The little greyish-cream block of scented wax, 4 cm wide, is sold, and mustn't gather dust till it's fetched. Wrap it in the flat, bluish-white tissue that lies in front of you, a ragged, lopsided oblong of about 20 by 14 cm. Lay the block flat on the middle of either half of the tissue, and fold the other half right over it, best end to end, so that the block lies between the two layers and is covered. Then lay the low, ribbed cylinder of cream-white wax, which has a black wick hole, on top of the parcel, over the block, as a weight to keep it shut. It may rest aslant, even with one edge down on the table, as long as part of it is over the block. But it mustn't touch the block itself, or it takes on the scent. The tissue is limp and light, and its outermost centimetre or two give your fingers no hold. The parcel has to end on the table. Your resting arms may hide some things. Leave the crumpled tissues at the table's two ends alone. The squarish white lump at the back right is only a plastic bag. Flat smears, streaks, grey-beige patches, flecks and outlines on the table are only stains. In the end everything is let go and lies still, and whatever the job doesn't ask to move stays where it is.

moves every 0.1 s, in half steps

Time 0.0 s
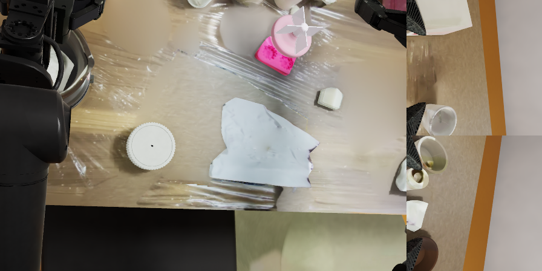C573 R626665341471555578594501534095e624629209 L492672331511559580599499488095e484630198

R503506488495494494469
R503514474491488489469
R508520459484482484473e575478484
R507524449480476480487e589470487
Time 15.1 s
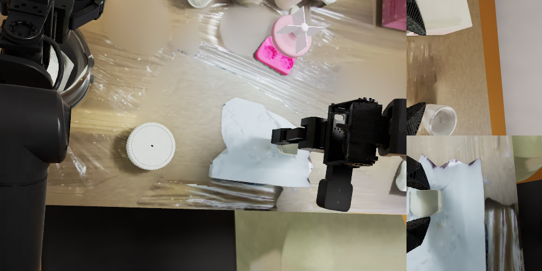C573 R606710267500600500401500512042e668600231 L492672331511559580599499488095e484630198

R500500500500500500513
R500500500500500500511
R500500500500500500505
hold
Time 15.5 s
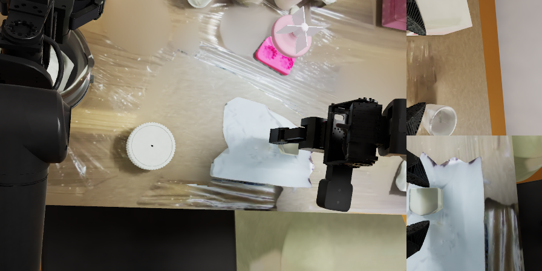C573 R606710267500600500401500512053e668600230 L492672331511559580599499488095e484630198

hold
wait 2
R500482500
R500462500
R488444499
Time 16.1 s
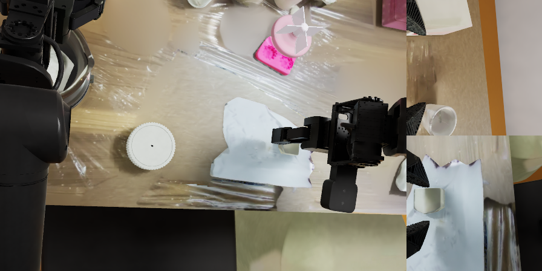C573 R605705267500600500401500512053e669599230 L492672331511559580599499488095e484630198

R476436498
R447460497
R434486499
R423498496
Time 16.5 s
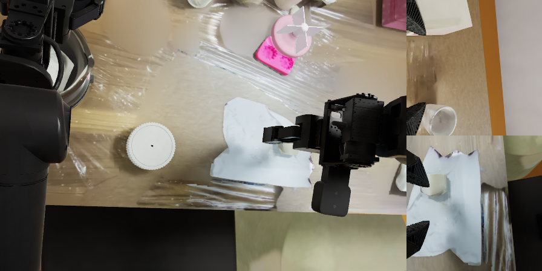C573 R595698266501600500401501512053e666602231 L492672331511559580599499488095e484630198

R421498498
R427500497
R436500499
R454500499
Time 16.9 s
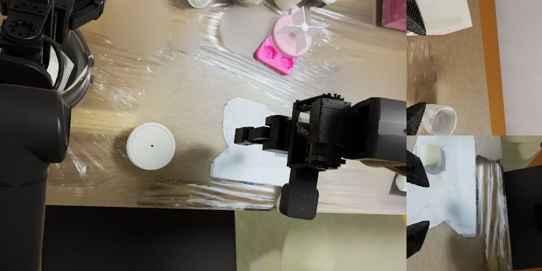C573 R582698265500600500401500511053e658610233 L492672331511559580599499488095e484630198

R464506500
R472512501
R476514498
R482510500
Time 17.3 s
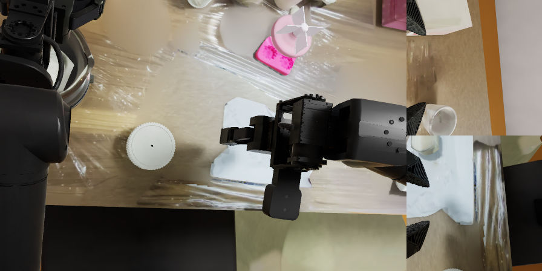C573 R577701265500600500401500511053e653613233 L492672331511559580599499488095e484630198

R486508499
R488508501
R488508501
R488506501
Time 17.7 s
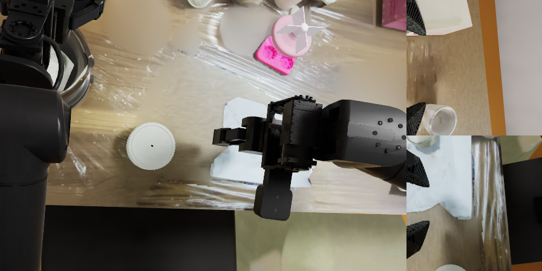C573 R574702265500600500401500511053e651615234 L492672331511559580599499488095e484630198

R488506501
R494504501
hold
hold
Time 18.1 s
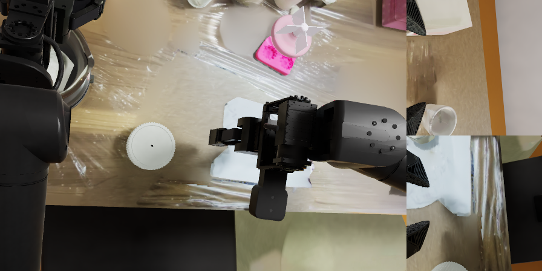C573 R573703264500600500401499511053e650616234 L492672331511559580599499488095e484630198

hold
hold
R502504502500500500473
R502508504500500500473
R500512502500500500479
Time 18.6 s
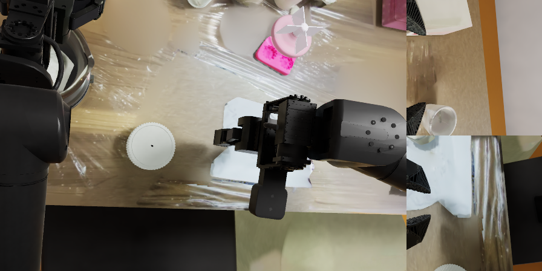C573 R573704265500600500401500512032e649616234 L492672331511559580599499488095e484630198

R500514502500500500491
R498514500
R500514500
R498514500
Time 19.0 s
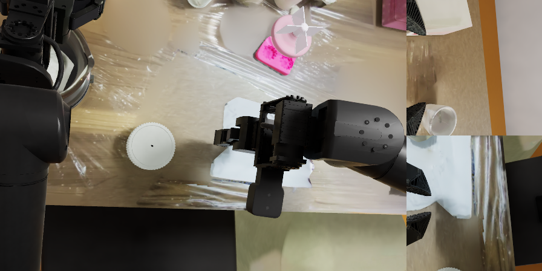C573 R573707265500600500401500512026e649616234 L492672331511559580599499488095e484630198

R500512500500502500500
R498512500
R498514498
R500510496
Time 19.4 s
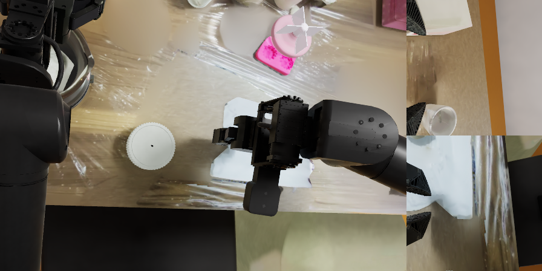C573 R574709266500600501401500513026e648617234 L492672331511559580599499488095e484630198

R500508496
R498508496
R498510496
R498510496
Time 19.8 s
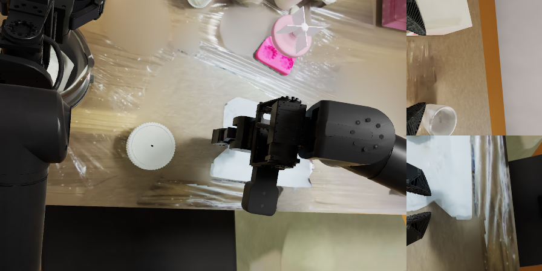C573 R574710266500600501401500513026e647617234 L492672331511559580599499488095e484630198

R500512496
R500500500
R500500500
R500498500
R500498498
R502496498
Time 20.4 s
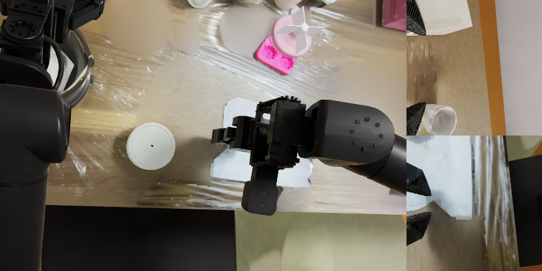C573 R573710266500600501401500513026e647617234 L492672331511559580599499488095e484630198

hold
hold
hold
hold
R500500498500500500473
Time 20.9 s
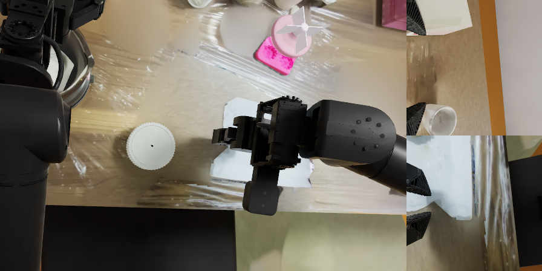C573 R574710266500600501401500513022e648617234 L492672331511559580599499488095e484630198

R500500498500500500473
R498500498500500500482
R502500500500500498491
R502494500501500508491
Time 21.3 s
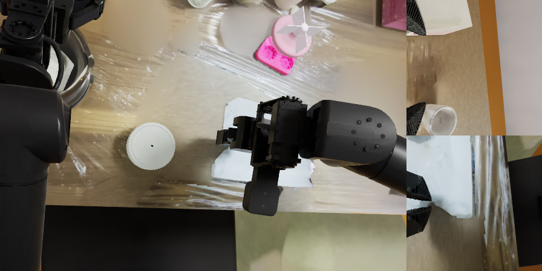C573 R573710266499600501401499513009e649616233 L492672331511559580599499488095e484630198

R500488500502500518491
R506478499503500526491
R510472499503500532491
R518470498503500532491
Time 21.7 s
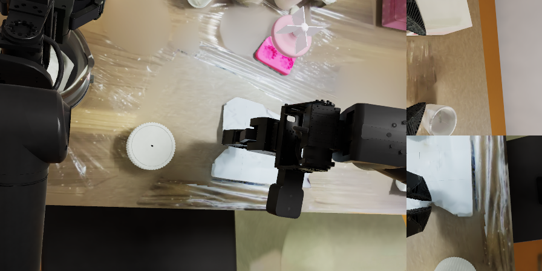C573 R573705266478598503403478513009e659610230 L492672331511559580599499488095e484630198

R524472498505500532491
R526470495505500532491
R531472493503500532491
R534470495503500532491
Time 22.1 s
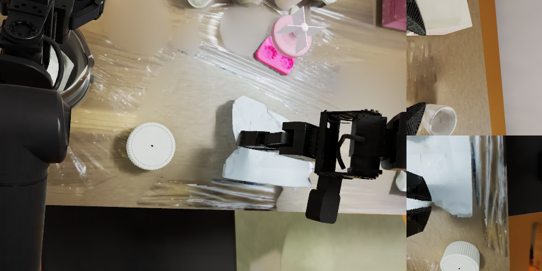C573 R576699265454588506412453512009e670598226 L492672331511559580599499488095e484630198

R538472494505500532491
R528484495502500518491
R517500494
hold
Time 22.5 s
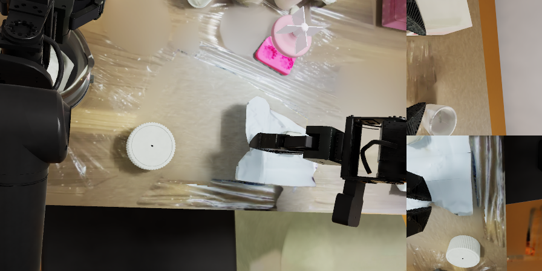C573 R581696265445583507418444511009e675591224 L492672331511559580599499488095e484630198

hold
hold
hold
hold
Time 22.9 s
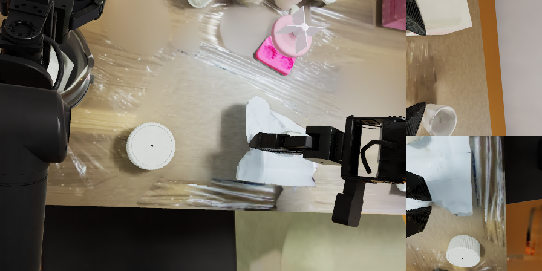C573 R581696265444583507418444511009e675591224 L492672331511559580599499488095e484630198

hold
hold
hold
hold
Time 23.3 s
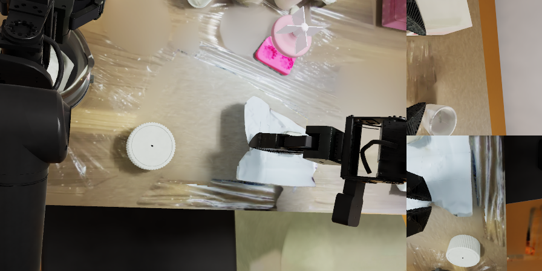C573 R581696265444583507418444511009e675591224 L492672331511559580599499488095e484630198

hold
hold
hold
hold
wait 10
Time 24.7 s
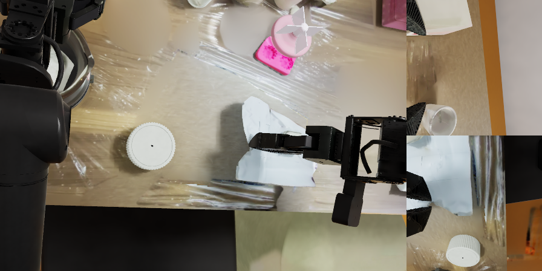C573 R580696265444583507418444511009e675591224 L492672331511559580599499488095e484630198

R512494499503500508491
R524486498504500518491
R552486495502500524491
R563484491503500532491
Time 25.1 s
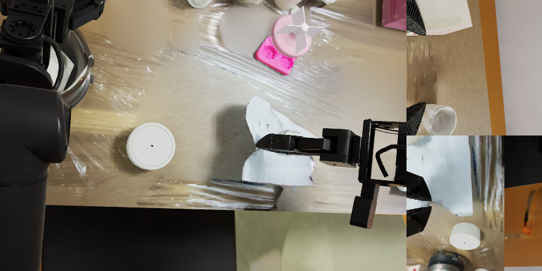C573 R584691264430570509430429509009e678586223 L492672331511559580599499488095e484630198

R581494490503502526491
R587502487502502520491
R561504490501500512491
R557514490500500504491
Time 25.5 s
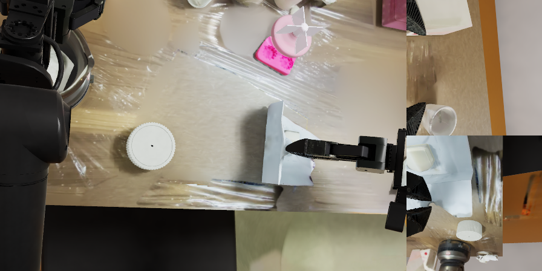C573 R597690263420559511441419507009e680580222 L492672331511559580599499488095e484630198

R553514490500500504491
R557520490500500502492
R533512493
R526516495
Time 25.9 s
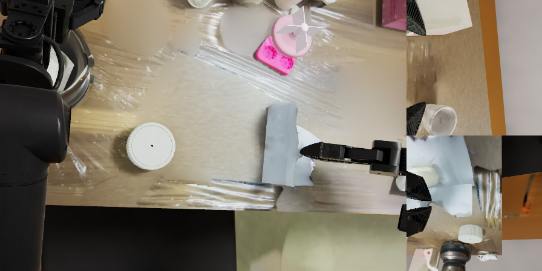C573 R605692262419557511443418507009e680580221 L492672331511559580599499488095e484630198

R522518496498500496492
R524520496
R518514498
R518514498500500496492
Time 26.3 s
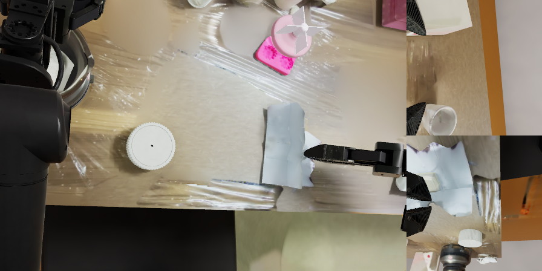C573 R608694261419558511443418508009e680581221 L492672331511559580599499488095e484630198

R516514496
R518514496
R518516496
R516516496499500494492
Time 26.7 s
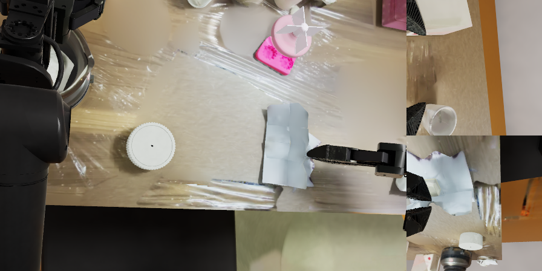C573 R611696261420559511442419508009e679582221 L492672331511559580599499488095e484630198

R510512497
R504504498
hold
hold
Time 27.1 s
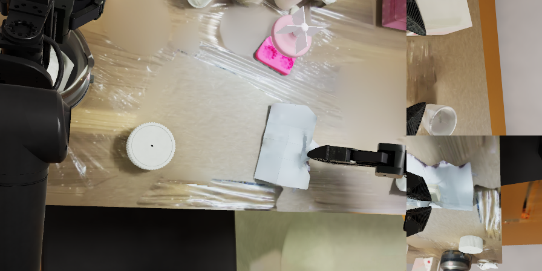C573 R611697261421560511441420508009e679582221 L492672331511559580599499488095e484630198

hold
hold
hold
hold
hold
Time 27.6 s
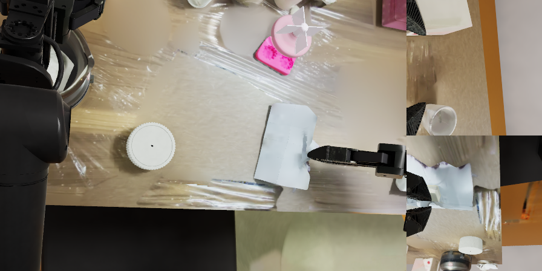C573 R611697261421560511440420508009e679582221 L492672331511559580599499488095e484630198

hold
hold
hold
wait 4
R506490499500500500540
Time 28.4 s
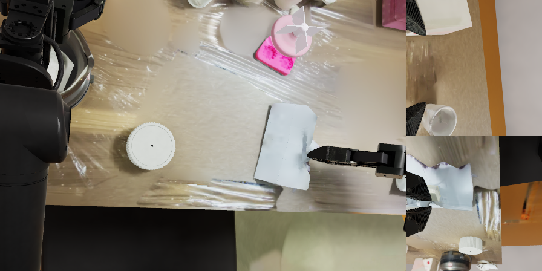C573 R612697260421561511440420508011e680581221 L492672331511559580599499488095e484630198

R512480499500500500540
R520470498500500500540
R522462500502500502540
R520464500499500490540
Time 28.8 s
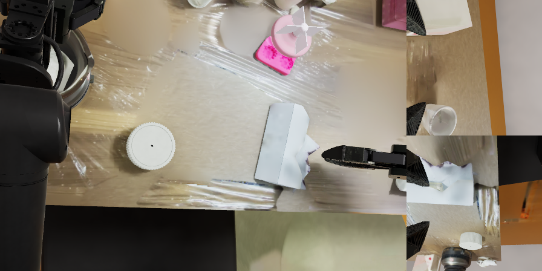C573 R615691260422562511439421508062e682574222 L492672331511559580599499488095e484630198

R514470499496500480539
R506470501497500472526
R504476500496500466514
R500472498496498464505
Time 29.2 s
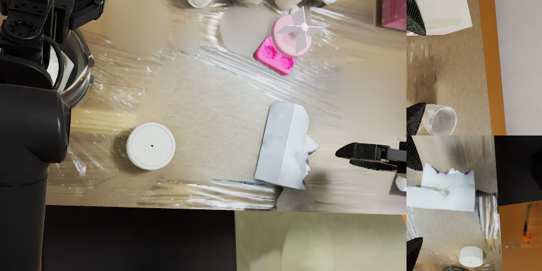C573 R617687259438578509423438511094e684562223 L492672331511559580599499488095e484630198

R498474500496498464500
R494472503496498466500
R495472507496498466500
R493480507498500482500
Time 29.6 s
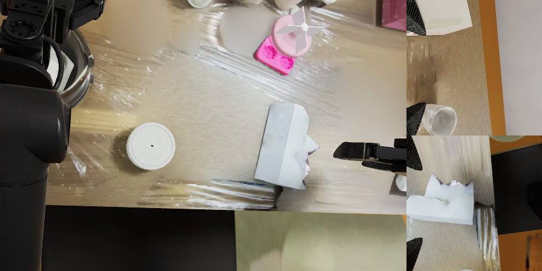C573 R618683259459591505410459512094e684555224 L492672331511559580599499488095e484630198

R491488509
R500498504
R500500504
R500500504
R500498504
R498498504
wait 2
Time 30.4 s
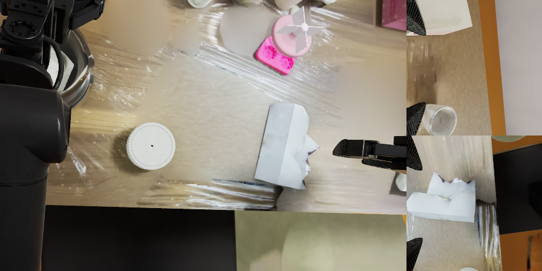C573 R617682260460591505409459512094e684556224 L492672331511559580599499488095e484630198

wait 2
R472502501500500496500
R446506500499500492500
R418502500500502496500
R416502503500502496500
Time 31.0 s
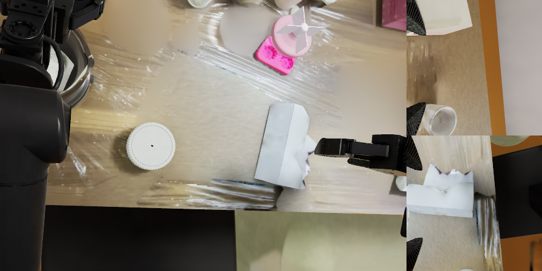C573 R608684260467594505407466514094e683564224 L492672331511559580599499488095e484630198

R414502503498502496500
R442500504
R442498504500502500500
R438504502499502492500
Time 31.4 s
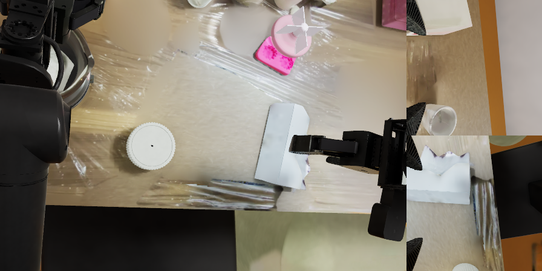C573 R597685260472596504405471516094e680578223 L492672331511559580599499488095e484630198

R414502501499502494500
R438500500
R438498500500500500500
R436504503499502492500
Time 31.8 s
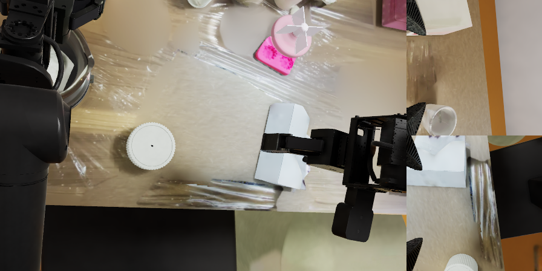C573 R585685260477597504404476517094e673593223 L492672331511559580599499488095e484630198

R416504501497502494500
R440502502
R444502504500502498500
R440508504499502492500
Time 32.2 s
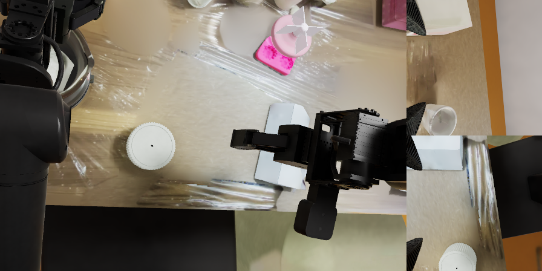C573 R574687261482598503403481518094e663607225 L492672331511559580599499488095e484630198

R415506499497502494500
R444502502
R444506500500502498500
R442518502499502492500
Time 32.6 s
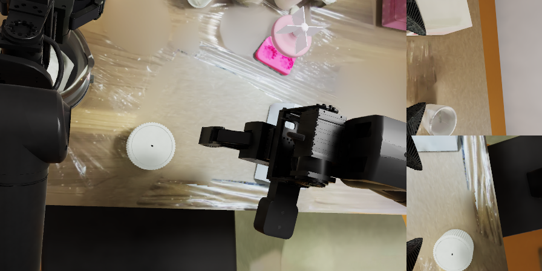C573 R563688261487599503403486520094e651617227 L492672331511559580599499488095e484630198

R419518496497502492500
R446508500
R446512500498500498500
R444524502499502492500
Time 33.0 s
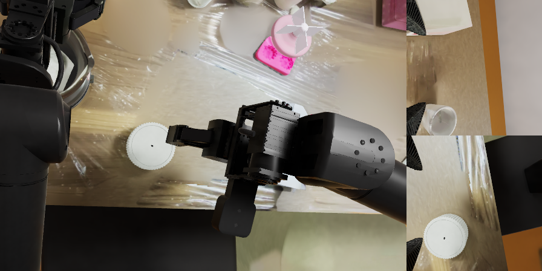C573 R551692261492600502403491522094e637623229 L492672331511559580599499488095e484630198

R434526499499502492500
R449516497e448510525
R462514500498500496500e461504528
R466516504499500494500
